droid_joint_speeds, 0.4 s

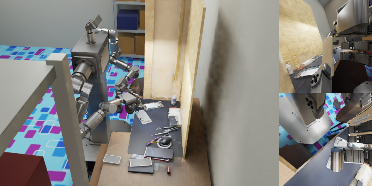R joints -111 78 -152 125 149 27 16, 241 -50 82, -16 17 -97, -94 -34 10, 88, tips -60 -45 148, -86 -144 146, -63 -165 144, -6 -90 64. L joints -86 -63 -67 92 -97 -91 21, 233 100 81, 85 -51 -15, -49 -86 17, 43, tips -58 84 128, -63 132 123, -42 160 128, -11 105 33. Camera 494 -1623 1291, -8 82 -56, 99 10 0

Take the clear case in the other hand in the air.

[0.00, 0.00, 0.00, 0.00, 0.00, 0.00, 0.00, 0.28, 0.000, 0.000, 0.000, 0.000, 0.000, 0.000, 0.000, 0.000, 0.000, 0.000, 0.000, 0.000, -0.04, -0.07, 0.03, 0.00, 0.05, 0.01, -0.06, 0.65, 0.000, 0.000, 0.000, 0.000, 0.000, 0.000, 0.000, 0.000, 0.000, 0.000, 0.000, 0.000]
